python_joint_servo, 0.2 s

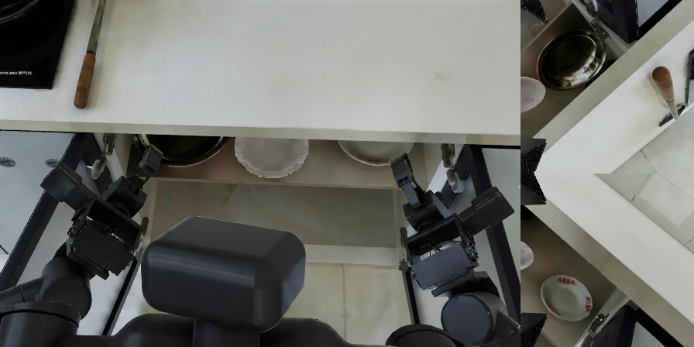R joints 32 -62 1 -139 -98 -23 -36, 458 -304 339, 93 2 -38, -27 -66 -70, 82. L joints -2 64 -40 -142 88 -31 59, 449 219 339, 89 -1 -46, 34 -67 66, 82. Camera -124 -40 1323, 49 2 -87, 5 -100 0
right.servo_j([0.557, -1.083, 0.012, -2.421, -1.704, -0.403, -0.634])
right.gripper.move(0.082)
left.servo_j([-0.035, 1.114, -0.690, -2.481, 1.530, -0.545, 1.022])
left.gripper.move(0.082)

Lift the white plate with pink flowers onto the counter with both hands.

right.servo_j([0.375, -0.945, 0.210, -2.388, -1.653, -0.404, -0.676])
right.gripper.move(0.076)
left.servo_j([-0.071, 0.937, -0.746, -2.415, 1.466, -0.546, 1.044])
left.gripper.move(0.076)
